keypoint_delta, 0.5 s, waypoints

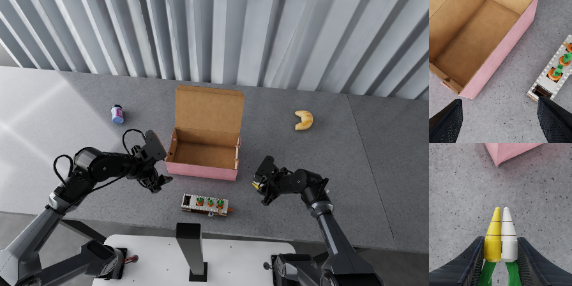R 192 762 330, -33 90 29, 57 -5 82, 29. L -136 622 324, 45 80 39, 51 13 -85, 69. Camera 834, 2 83 56, 100 -3 0

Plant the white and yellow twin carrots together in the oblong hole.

R449445506492462586510467549 L606542494457520413553517447
